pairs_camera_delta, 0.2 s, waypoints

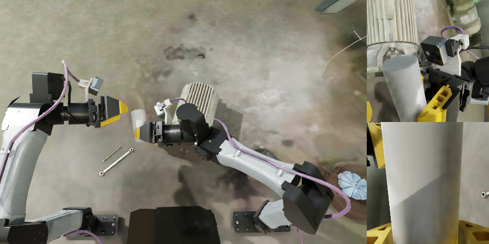R -130 40 671, -97 5 25, 25 19 95, 42. L -184 -26 626, 87 -3 50, 48 -20 -85, 90. Camera 886, 1 -45 -89

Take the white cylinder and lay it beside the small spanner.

R: position x=-10 y=-22 z=-29 rotation rx=+5.6 ry=-5.6 rz=+4.0 grip=-6 | L: position x=+12 y=-7 z=+7 rotation rx=+1.7 ry=-0.8 rz=-1.3 grip=+1
